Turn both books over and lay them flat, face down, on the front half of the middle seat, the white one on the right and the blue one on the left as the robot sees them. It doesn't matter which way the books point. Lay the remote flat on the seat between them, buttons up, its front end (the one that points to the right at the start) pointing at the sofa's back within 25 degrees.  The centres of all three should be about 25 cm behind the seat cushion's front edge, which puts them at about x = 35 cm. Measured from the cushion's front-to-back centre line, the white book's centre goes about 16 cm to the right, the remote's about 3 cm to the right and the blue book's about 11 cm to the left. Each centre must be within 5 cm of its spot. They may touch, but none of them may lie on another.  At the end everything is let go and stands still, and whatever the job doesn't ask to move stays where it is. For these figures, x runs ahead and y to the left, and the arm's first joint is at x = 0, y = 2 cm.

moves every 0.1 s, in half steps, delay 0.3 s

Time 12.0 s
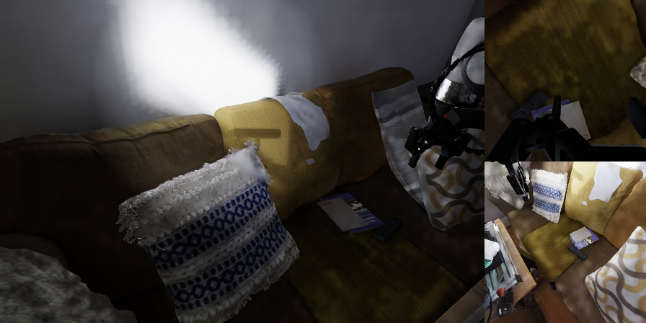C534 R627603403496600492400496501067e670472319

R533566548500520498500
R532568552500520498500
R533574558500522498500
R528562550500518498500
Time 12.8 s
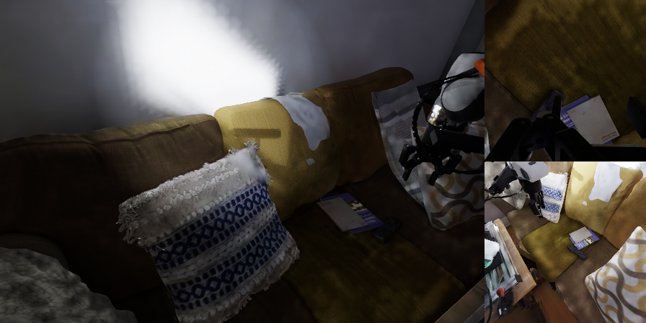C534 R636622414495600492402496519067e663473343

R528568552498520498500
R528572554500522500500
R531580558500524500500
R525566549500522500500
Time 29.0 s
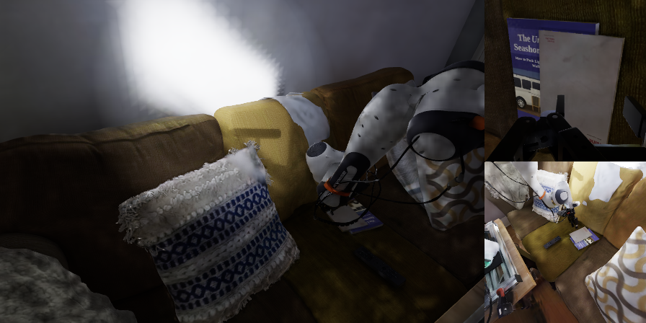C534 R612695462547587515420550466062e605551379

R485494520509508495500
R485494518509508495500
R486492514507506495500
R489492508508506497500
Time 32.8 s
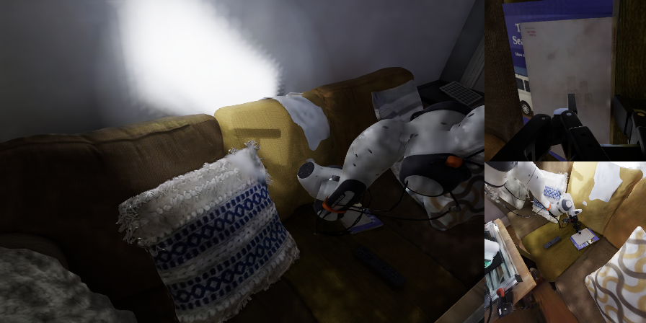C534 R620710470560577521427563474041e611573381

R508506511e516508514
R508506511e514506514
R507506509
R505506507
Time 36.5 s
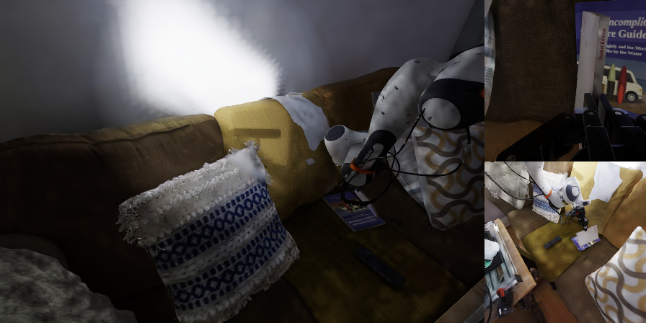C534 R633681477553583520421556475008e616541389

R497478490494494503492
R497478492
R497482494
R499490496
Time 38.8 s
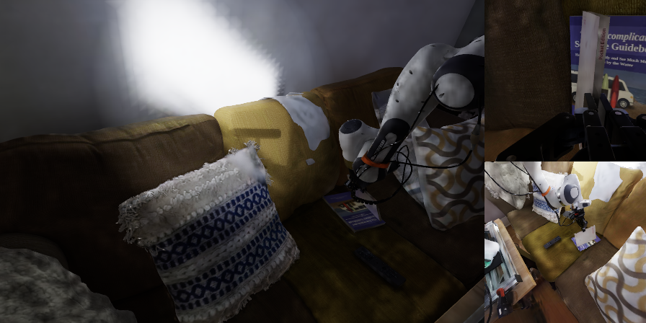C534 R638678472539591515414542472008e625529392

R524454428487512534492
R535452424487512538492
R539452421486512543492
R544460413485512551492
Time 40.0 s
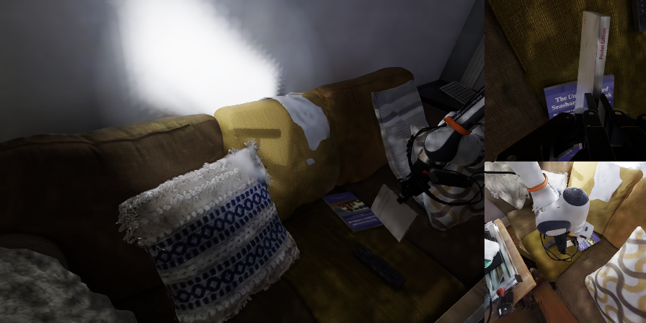C534 R660669444473596495405473483008e695511392

R517540425487506561492
R513544439487506563492
R511550452489506562492
R506564473489506564492
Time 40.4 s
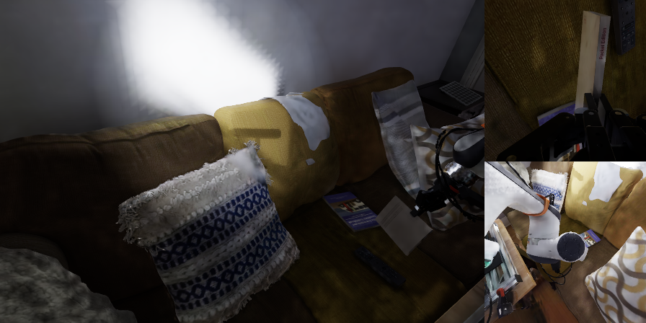C534 R668674432448585492416448486008e723522381

R498576488489504564492
R492580501491504560492e534670481
R487578510492504554492
R485572508491502546492
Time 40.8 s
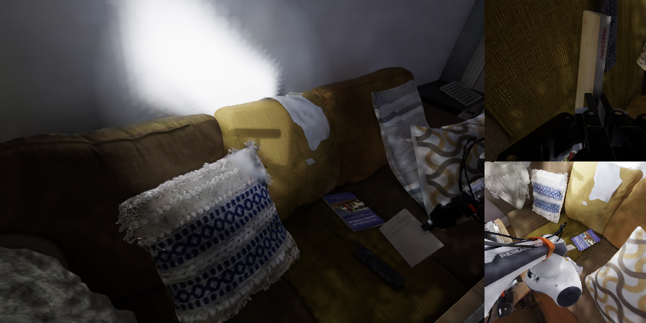C534 R674681424427568489433426490008e739539369

R482552505491500534492
R486542502492500527492
R488534498491500524492
R489530496493500521492e473548534
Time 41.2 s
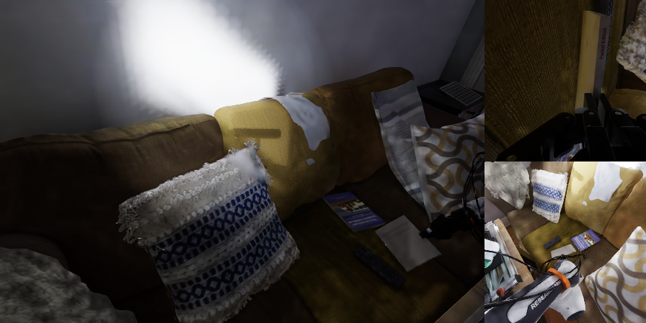C534 R675691425415551489450414492008e742557365

R489530496493500519492e472542541
R489532492492498517492
R487528492494496513492
R487528492494496513492
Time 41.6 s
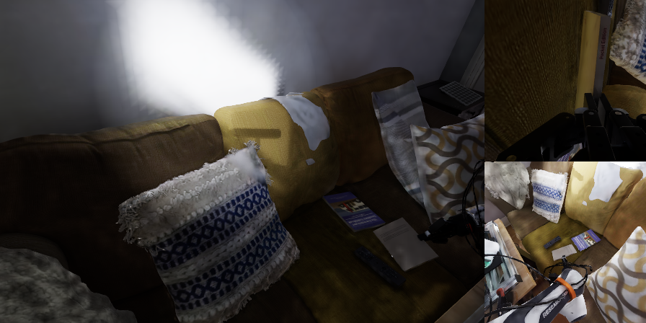C534 R676694426410543490458410494008e741565366

R489530492496498513492e469532539
R490530489496498513492e468526541
R488526490495498509492
R486522490497496507492
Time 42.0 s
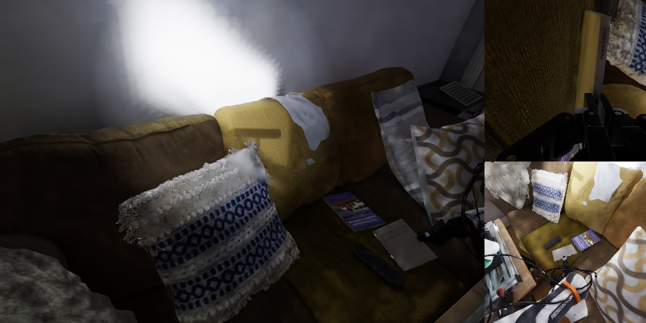C534 R676696427408538489462408495008e739569368

R484518490497496505492
R486516488497498505492
R486516486
R486514486
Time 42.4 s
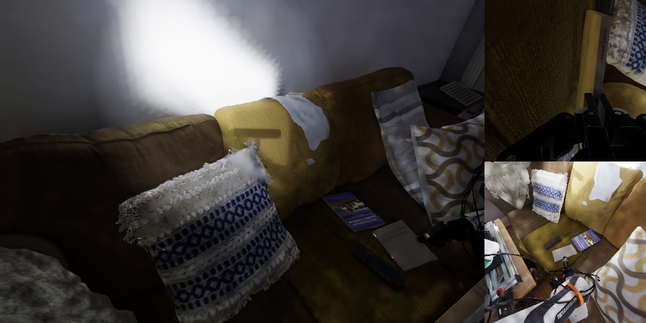C534 R676697427407536488464407495008e738570371

R486510488
R488508488
R492504489
R499502494
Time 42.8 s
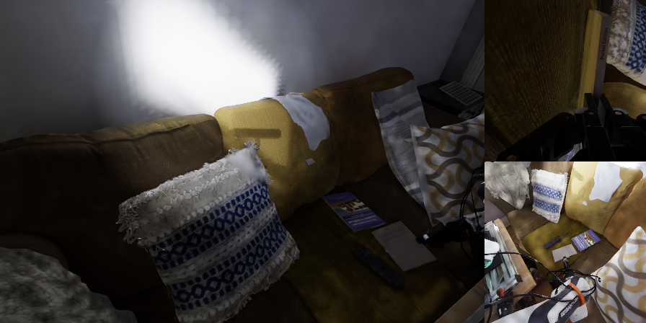C534 R676698427407535489466406496008e736571372

R506500499
R506498499
R506498499
R506498499
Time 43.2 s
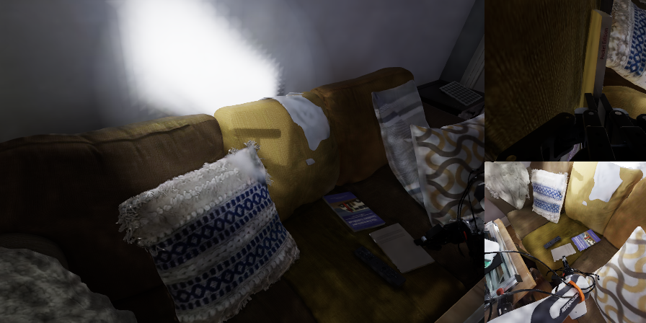C534 R674699425407534488467406497008e736572373

R506498499
R506498499
R506498499
R506498499
R506498499
R504498501
R504498501
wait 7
R496500499
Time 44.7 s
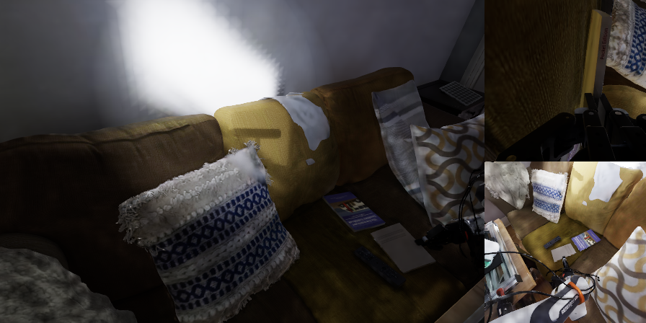C534 R675699425407534488466406496008e736572373

R494504499499498496533
R494510499501498494533
R496522499502498486532
R496528501501500480523e488472528
R514518502501500478514e489456532
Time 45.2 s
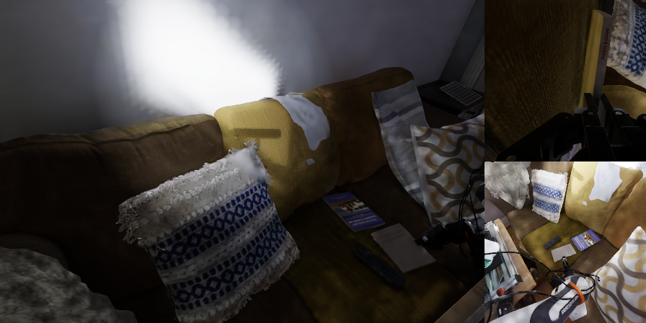C534 R676700425407535487465406495018e736571373

R531502504501500478506
R527466508502502471500
R519442505503504463500
R498420502502504457500
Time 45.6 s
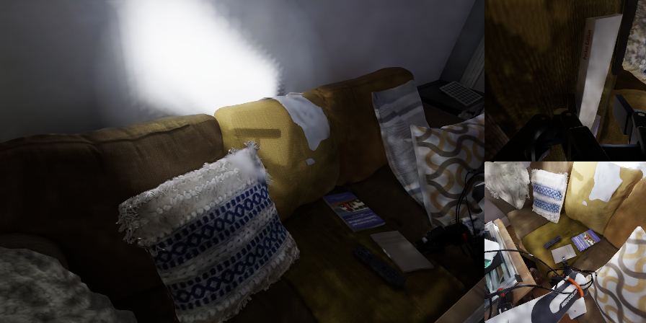C534 R678704425412545487456411493041e735568375

R482408499499504454500
R458414516499504452500
R441426535499502452500
R444446533497504464500
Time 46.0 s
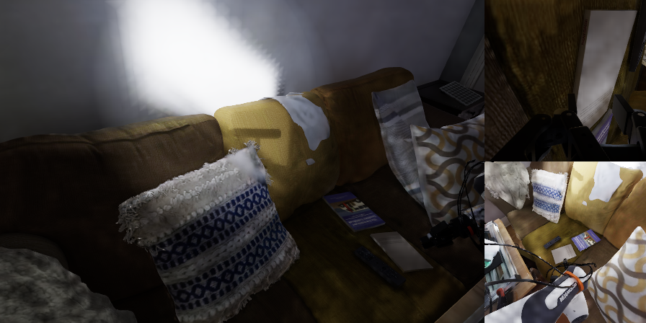C534 R683699428423563490438422487041e734554378

R440462543495504468500
R441474553498506470500
R442482559498508470500
R441488565500506470500
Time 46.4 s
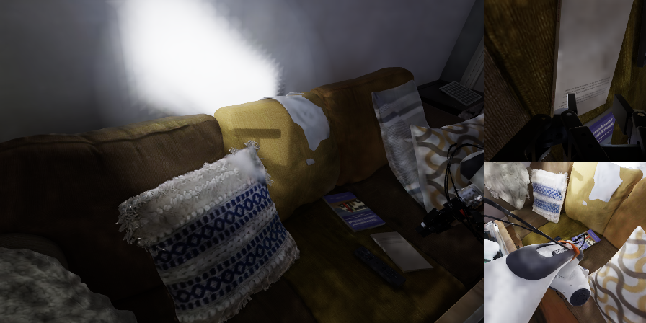C534 R676691434438578490424438483041e725538386

R442490569499506468500
R442492575500506470500
R452498584498504476500
R459506591500502486500
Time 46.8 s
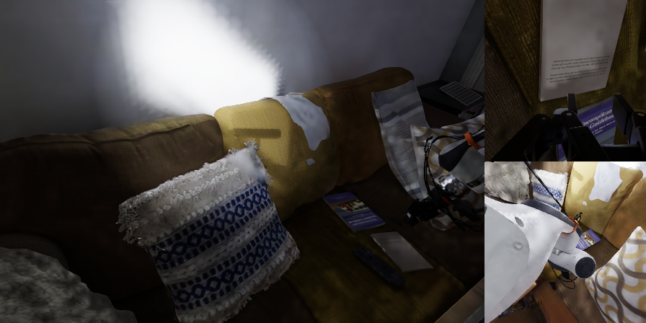C534 R668689444451587492416450480041e712533395

R468516596499502492500
R480520568495504497500
R479530566494502501500
R477536564494502503500
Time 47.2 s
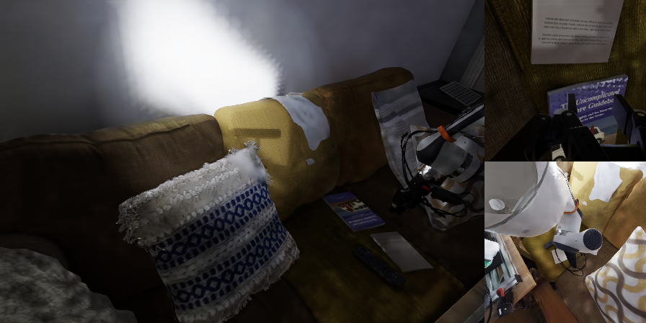C534 R661687457461592493412461474041e699531401

R474540567495500505500
R474538556495500505500
R475538548495500505500
R480536539494500503500
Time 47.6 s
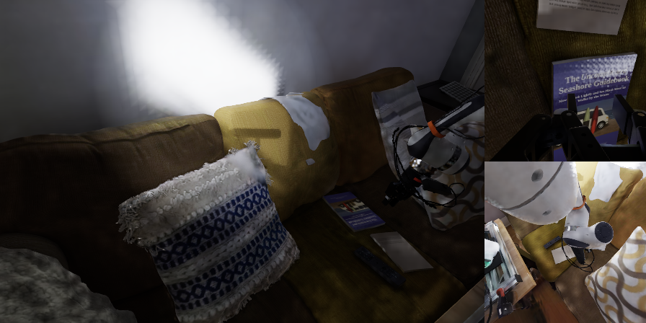C534 R659688467462592493412462471041e694535404

R481534533494502503500
R484530529492502503500
R483528523492502503500
R487526518492502503500
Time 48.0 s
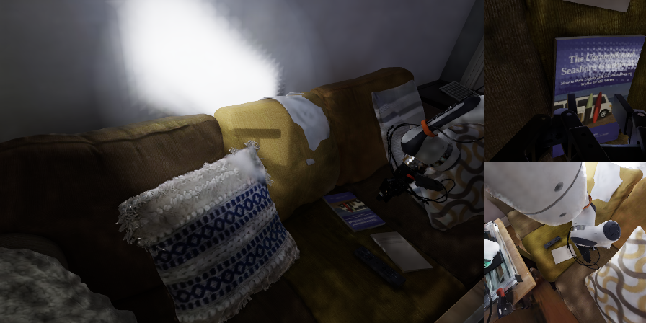C534 R657690474462592493413462468041e692540406

R486526516494502503500
R486526514494502503500
R486526512494502503500
R487524508492502503500
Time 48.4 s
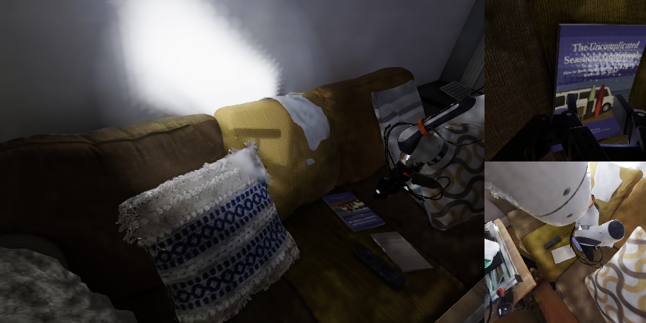C534 R656691477461592493414461467041e691543407

R488522504492504503500
R490522499492504501500
R491520495492504501500
R491520493492504501500
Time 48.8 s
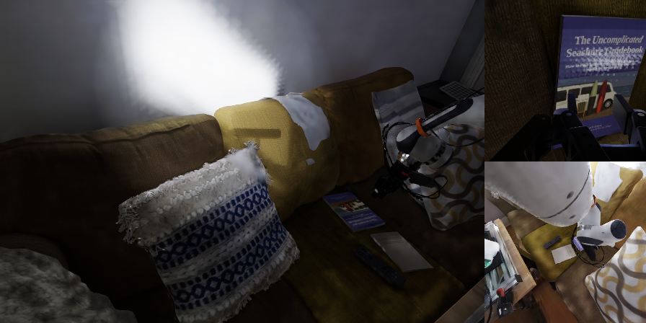C534 R656692480461592493414461466041e690545407

R491518493492504501500
R491518495494506501500
R494512499496506501500
R496506501
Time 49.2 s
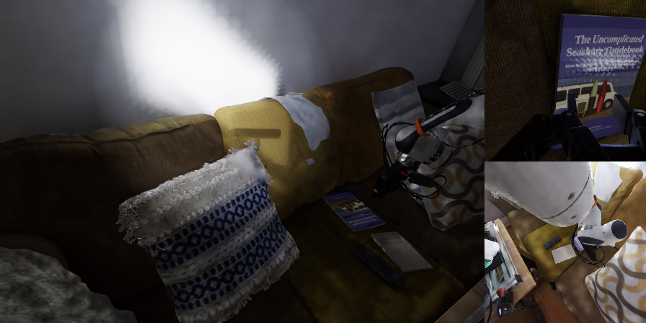C534 R655693479461592491415460466041e690546407

hold
hold
R500496500
hold
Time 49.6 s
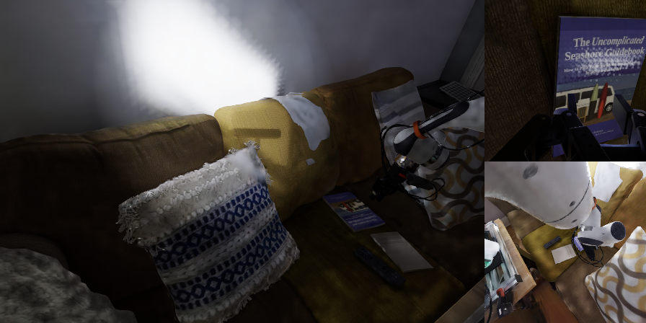C534 R655695479460591491414459469041e690548408

hold
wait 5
R498502500500500502515
R497508505499500504515
R490524518497500509512
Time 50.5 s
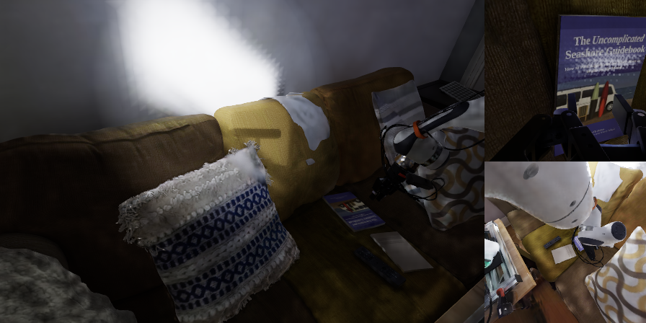C534 R655695479460591491414460469041e690548408

R486540530496502511500
R484560543498502514500
R481574547498504516500
R482564541500504514500
